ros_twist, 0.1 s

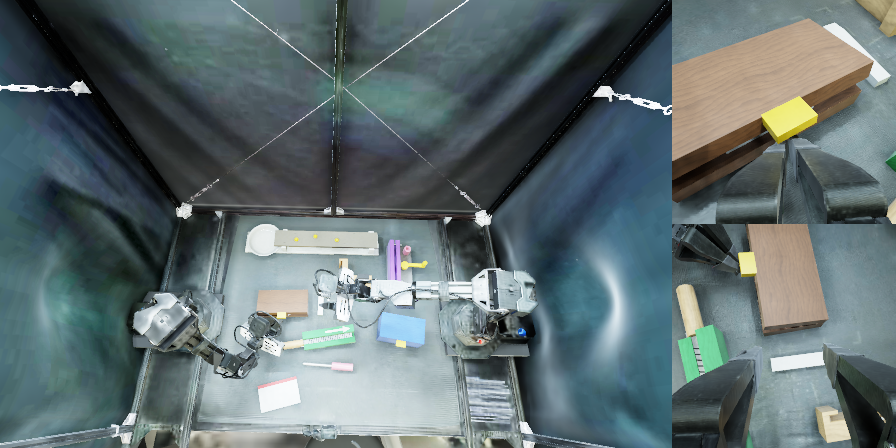R 52 29 175, 7 70 -71, 99 -11 0, 39. L 2 177 43, 74 -45 -50, -46 -88 11, 0. Camera -218 -1 1239, 44 -1 -90, 2 -100 2

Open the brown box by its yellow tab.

right_twist: {linear: {x: 0.008, y: 0.000, z: 0.000}, angular: {x: 0.00, y: 0.00, z: 0.00}}
right_gripper: {position: 0.040}
left_twist: {linear: {x: 0.030, y: 0.001, z: 0.067}, angular: {x: -0.21, y: 0.32, z: 0.08}}
left_gripper: {position: 0.000}
